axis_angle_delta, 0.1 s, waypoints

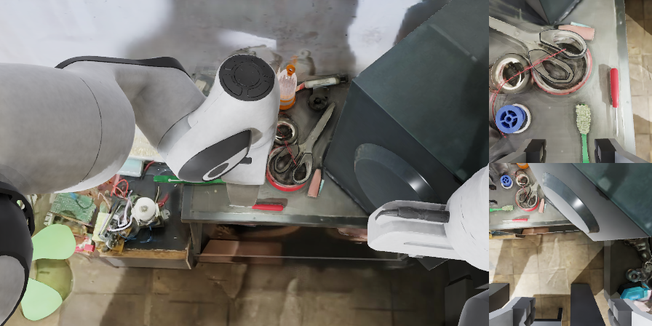R 344 -244 352, -1 0 -100, -1 -100 0, 56. L 540 3 92, 4 0 -100, -100 -4 -4, 37. Camera 189 -31 959, 36 4 -93, 11 -99 0

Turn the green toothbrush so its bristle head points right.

right position: 0.0 -0.1 0.0; rotation: 0.73 -0.65 -0.21 0.4; gripper: 5.7
left position: -3.7 5.0 4.7; rotation: 0.13 0.98 0.16 2.0; gripper: 3.6
